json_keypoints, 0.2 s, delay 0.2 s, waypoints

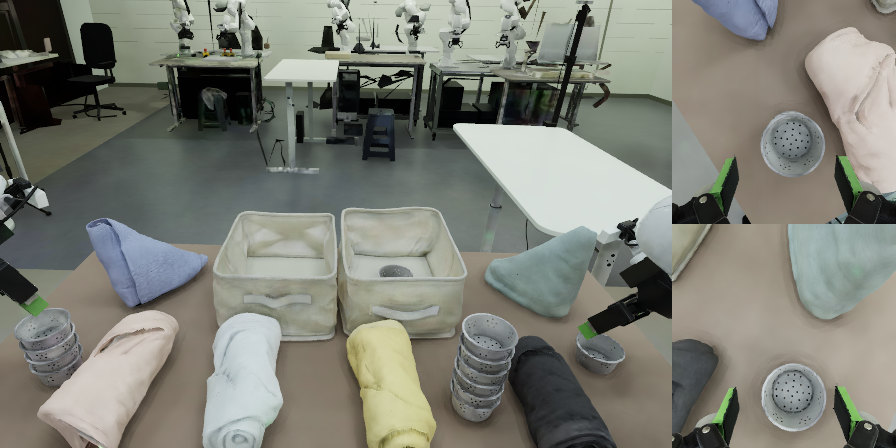R 447 -459 83, 43 24 -87, 49 -87 0, 87. L 378 450 156, 30 -17 -94, -51 -86 0, 87. Camera -103 -22 562, 88 2 -48, 3 -100 2
{"right": {"points": [395.2, -488.4, 187.6, 420.7, -412.5, 83.5, 473.0, -505.9, 83.2]}, "left": {"points": [342.7, 471.1, 269.1, 351.5, 404.2, 156.5, 405.4, 496.0, 156.5]}}

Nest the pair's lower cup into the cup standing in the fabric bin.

{"right": {"points": [393.6, -496.3, 176.1, 419.1, -420.1, 72.1, 471.7, -513.3, 71.8]}, "left": {"points": [342.3, 471.3, 268.4, 351.1, 404.5, 155.7, 405.0, 496.4, 155.8]}}
